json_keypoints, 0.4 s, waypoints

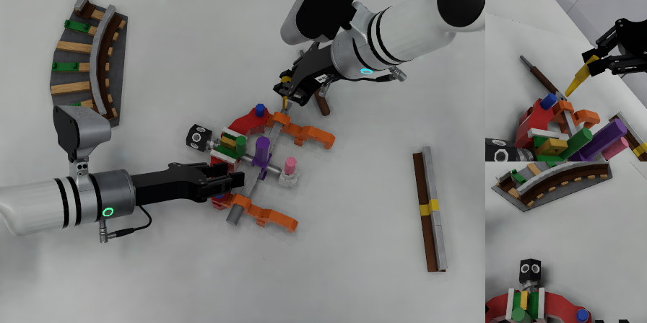R 478 -47 120, 22 46 -86, 90 -43 0, 15. L 355 35 91, 30 -85 -44, -56 -53 64, 35. Camera 110 14 790, 35 0 -93, 0 -100 0
{"right": {"points": [452.2, -101.7, 223.2, 462.8, -39.5, 119.7, 493.9, -54.3, 119.7]}, "left": {"points": [319.0, 136.8, 143.0, 339.8, 20.4, 108.5, 370.8, 49.7, 73.1]}}

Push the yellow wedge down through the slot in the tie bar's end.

{"right": {"points": [446.1, -112.2, 213.4, 465.1, -47.4, 113.7, 483.2, -55.9, 113.6]}, "left": {"points": [319.1, 136.8, 143.1, 339.7, 20.3, 108.7, 371.1, 49.8, 73.0]}}
